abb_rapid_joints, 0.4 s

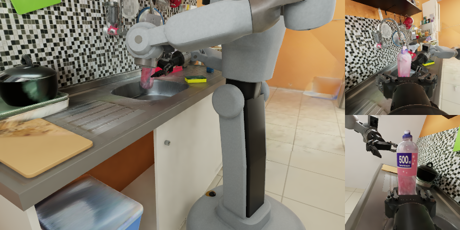R joints -40 81 -34 106 4 -21 -33, 265 322 123, -2 97 -22, 94 9 32, 58. L joints 153 -72 -99 -122 -59 -21 69, 189 358 206, 77 -60 -19, -63 -75 -19, 101. Camera -511 885 304, 69 -62 -37, -67 -74 0
T_ROB_R: MoveAbsJ [-40.3,80.6,-33.7,106.4,3.7,-21.0,-33.3], vmax, fine, tool0;
T_ROB_R: g_MoveTo 57.9;
T_ROB_L: MoveAbsJ [152.9,-72.4,-98.8,-122.2,-59.1,-20.6,69.3], vmax, fine, tool0;
T_ROB_L: g_MoveTo 101.5;

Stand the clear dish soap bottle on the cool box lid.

T_ROB_R: g_MoveTo 17.5;
T_ROB_L: MoveAbsJ [150.9,-69.9,-96.1,-126.2,-54.7,-18.3,62.1], vmax, fine, tool0;
T_ROB_L: g_MoveTo 101.8;
